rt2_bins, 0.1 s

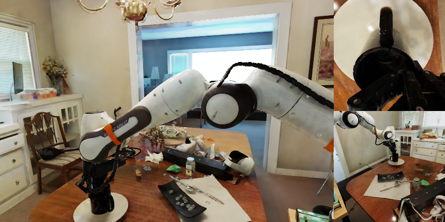R 801 84 119, 13 2 -99, 12 99 4, 9. Camera 223 552 592, 45 -87 -19, -89 -46 -1

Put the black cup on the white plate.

0 128 128 128 128 128 128 255
